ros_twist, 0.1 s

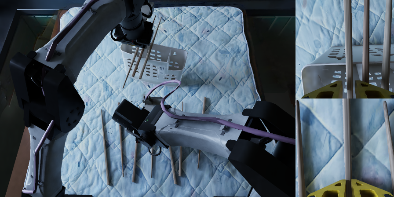R 223 -1 13, 34 -1 -94, -2 -100 0, 5. L 443 44 163, 27 -6 -96, -26 -97 -1, 13. Camera -1 0 698, 44 2 -90, 1 -100 -2

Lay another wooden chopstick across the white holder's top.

right_twist: {linear: {x: -0.005, y: -0.011, z: 0.085}, angular: {x: 0.12, y: -0.07, z: 0.00}}
right_gripper: {position: 0.000}
left_twist: {linear: {x: 0.002, y: 0.004, z: 0.025}, angular: {x: -0.06, y: -0.05, z: 0.00}}
left_gripper: {position: 0.011}
